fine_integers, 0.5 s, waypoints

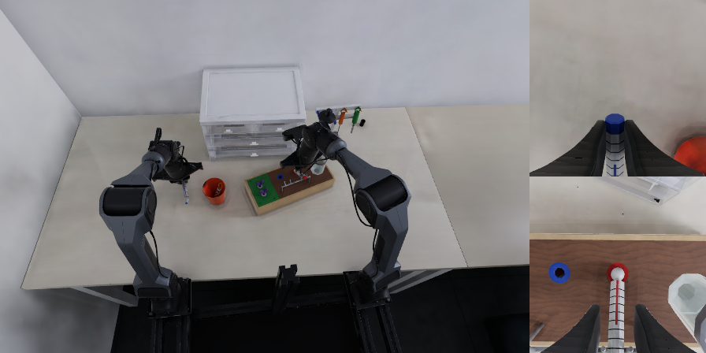R 370 -124 131, 16 7 -99, 34 -94 -1, 23. L 365 280 74, 12 0 -99, 23 -97 3, 13. Camera -159 30 990, 50 -3 -87, -5 -100 1
37032,-12391,13052,-30419,-5309,-2595,2310,36488,28016,7409,30960,3595,1903,1251

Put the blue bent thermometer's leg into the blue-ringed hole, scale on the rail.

36559,-12262,13806,-30194,-4510,-2565,2259,33404,22947,15666,29418,-2180,8744,642
